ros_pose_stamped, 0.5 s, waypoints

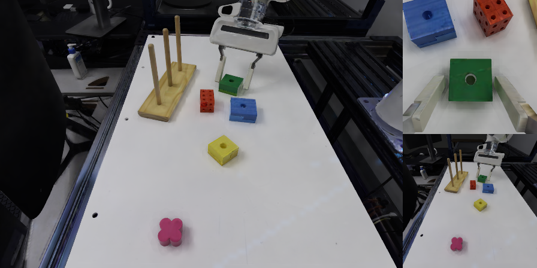R 451 -153 22, 21 46 -86, 91 -42 0, 76. Camera 563 449 416, -2 -69 -72, -100 1 3
pose: {position: {x: 0.4507, y: -0.1530, z: 0.0220}, orientation: {x: -0.813, y: -0.521, z: -0.218, w: 0.142}}
gripper: {position: 0.0763}

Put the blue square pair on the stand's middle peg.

pose: {position: {x: 0.4330, y: -0.1066, z: 0.0841}, orientation: {x: -0.761, y: -0.606, z: -0.181, w: 0.146}}
gripper: {position: 0.0772}
